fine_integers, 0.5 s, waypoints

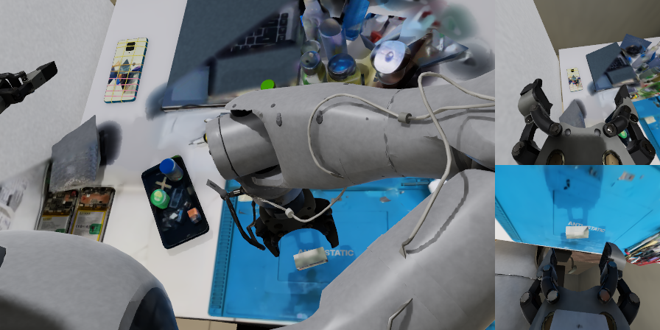R 235 -184 68, -23 -9 -97, 35 -94 0, 85. L 459 260 273, 93 -17 -34, -17 -99 3, 121. Camera 16 -337 820, 40 30 -86, 13 -95 -27
23506,-18396,6817,30244,5450,-3718,8508,45888,25970,27292,24722,-1849,17309,12060

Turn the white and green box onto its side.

23454,-18125,3418,29892,5162,-5642,7732,45888,25977,27288,24731,-1845,17304,12060
